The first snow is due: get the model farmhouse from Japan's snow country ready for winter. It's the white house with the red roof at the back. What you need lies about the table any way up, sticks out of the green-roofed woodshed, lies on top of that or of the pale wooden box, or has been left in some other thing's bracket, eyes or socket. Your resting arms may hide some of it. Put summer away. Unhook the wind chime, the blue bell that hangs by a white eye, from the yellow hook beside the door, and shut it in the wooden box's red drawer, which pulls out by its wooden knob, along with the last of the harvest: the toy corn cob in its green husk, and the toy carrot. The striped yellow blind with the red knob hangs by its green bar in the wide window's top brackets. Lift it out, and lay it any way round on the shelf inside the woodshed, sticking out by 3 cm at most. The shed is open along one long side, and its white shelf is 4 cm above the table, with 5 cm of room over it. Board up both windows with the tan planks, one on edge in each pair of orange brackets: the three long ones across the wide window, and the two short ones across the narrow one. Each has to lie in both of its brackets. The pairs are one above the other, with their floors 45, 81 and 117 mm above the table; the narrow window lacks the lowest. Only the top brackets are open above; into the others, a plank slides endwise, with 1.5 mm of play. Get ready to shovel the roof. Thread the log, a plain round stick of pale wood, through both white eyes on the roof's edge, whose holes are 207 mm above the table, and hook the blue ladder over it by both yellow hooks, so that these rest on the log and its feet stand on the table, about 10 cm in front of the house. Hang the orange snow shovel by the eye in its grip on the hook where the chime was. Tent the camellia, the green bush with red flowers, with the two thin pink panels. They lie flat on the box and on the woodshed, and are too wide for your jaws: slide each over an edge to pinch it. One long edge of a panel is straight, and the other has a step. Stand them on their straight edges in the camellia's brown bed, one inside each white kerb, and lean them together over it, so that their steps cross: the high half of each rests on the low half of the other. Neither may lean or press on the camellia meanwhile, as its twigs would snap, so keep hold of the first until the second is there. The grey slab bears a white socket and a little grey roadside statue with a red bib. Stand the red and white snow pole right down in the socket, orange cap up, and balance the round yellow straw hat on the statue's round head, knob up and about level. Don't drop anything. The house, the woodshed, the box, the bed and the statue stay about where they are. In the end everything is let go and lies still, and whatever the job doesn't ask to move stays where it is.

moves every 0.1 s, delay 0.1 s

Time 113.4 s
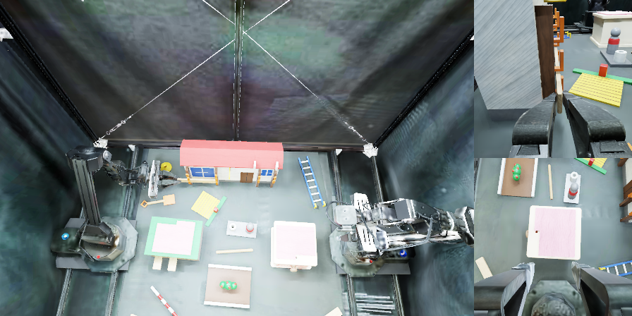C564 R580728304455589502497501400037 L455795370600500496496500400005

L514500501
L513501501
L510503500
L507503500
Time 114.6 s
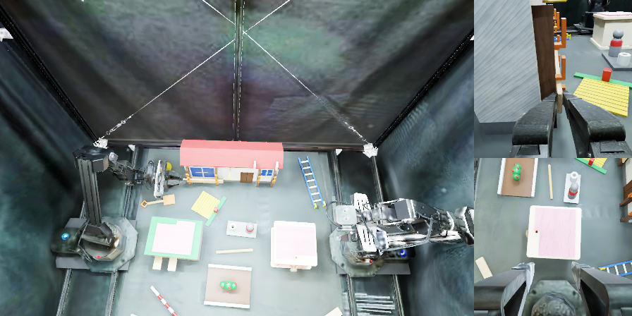C564 R580728304455589502497501400037 L460795370600499495495501400005

hold
L500500500500499500514
L500500500500499500513
L491500500500500500510
L482500500
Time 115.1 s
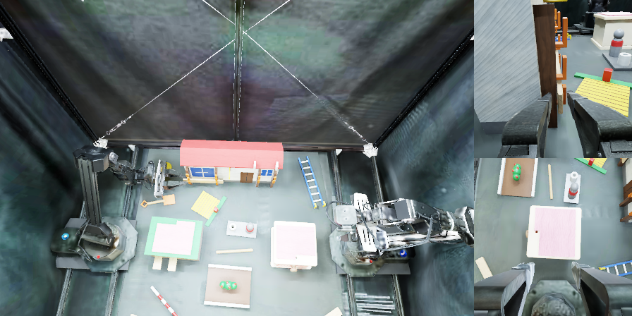C564 R580728304455589502497501400037 L460795370600499495495501400016

L475497499499500501500
L472494499498500503500
L487481486495503509500
L502470476492505515500
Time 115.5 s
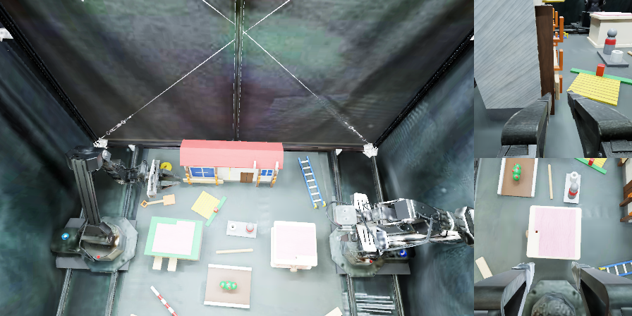C564 R580728304455589502497501400037 L452793369600502494494496400016

L513469465491503522500
L518473457491501526500
L516480456493492527500
L514485458495485526500
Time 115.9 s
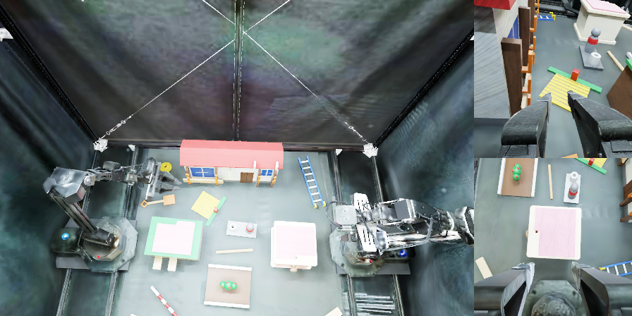C564 R580728304455589502497501400037 L458783356595530490496480402016

L512487465495477519525
L511486472495472513525
L511484477493470506514
L512482480492471501500
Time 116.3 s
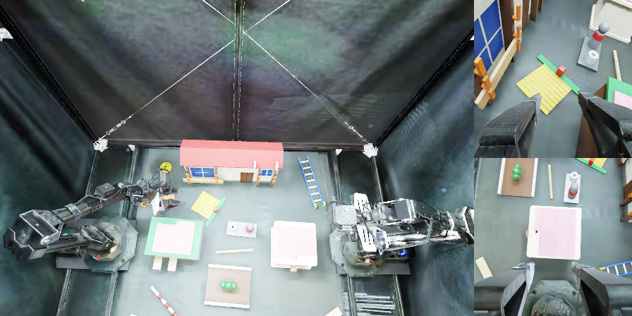C564 R580728304455589502497501400037 L463778344586549513530473408041

L513482482490475498500
L512484483489478497500
L513485477486479498500
L515483472484478499500
